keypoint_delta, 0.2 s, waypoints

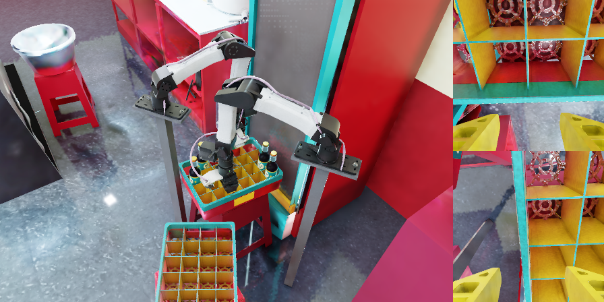R -1 1098 873, 0 100 0, -45 0 89, 48. L 22 1098 1141, -4 100 7, -89 0 -46, 46. Camera 817, 0 72 70, 100 0 0

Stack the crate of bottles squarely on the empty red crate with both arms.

R500500500498500504502500496 L500501499505501501497501497
